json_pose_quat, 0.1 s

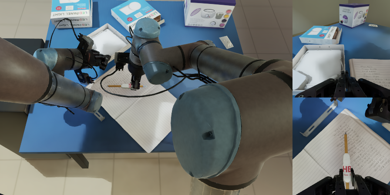R 498 4 43, -4 13 -99, 100 -4 -4, 20. L 626 117 53, 53 -56 -64, -72 -69 0, 3. Camera 1 -1 854, 48 -5 -88, -2 -100 4
{"right": {"position": [0.498, 0.004, 0.043], "rotation": [0.060, -0.720, -0.690, -0.033], "gripper": 0.020}, "left": {"position": [0.626, 0.117, 0.053], "rotation": [0.168, 0.833, -0.356, 0.389], "gripper": 0.003}}

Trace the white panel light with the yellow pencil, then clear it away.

{"right": {"position": [0.502, 0.009, 0.037], "rotation": [0.063, -0.714, -0.696, -0.046], "gripper": 0.000}, "left": {"position": [0.635, 0.121, 0.049], "rotation": [0.168, 0.832, -0.356, 0.391], "gripper": 0.000}}
